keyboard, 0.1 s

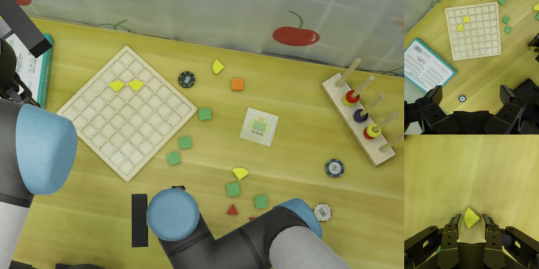R -43 984 48, 0 100 0, -4 0 100, 31. L -271 681 226, 2 100 0, 64 -1 -77, 85. Camera 1012, 0 97 23, 100 0 0

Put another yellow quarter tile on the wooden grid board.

R> f2
